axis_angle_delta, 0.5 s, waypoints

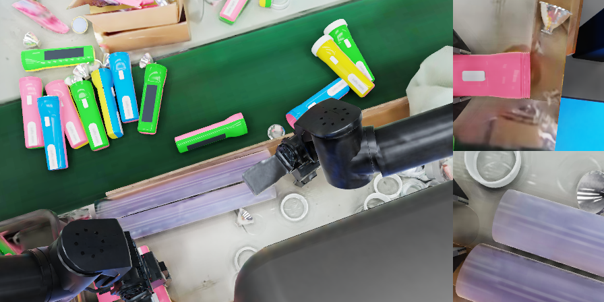R 320 -143 10, 1 0 -100, 97 25 1, 48. L 186 211 20, -17 -2 -98, -12 99 0, 43. Camera 137 71 916, 28 -10 -95, -32 -95 0

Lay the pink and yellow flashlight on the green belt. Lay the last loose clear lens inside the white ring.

right position: -0.3 -0.2 1.1; rotation: 0.23 0.93 -0.27 0.5; gripper: 4.2
left position: -0.1 0.0 2.8; rotation: 0.08 -0.27 -0.96 0.6; gripper: 3.9
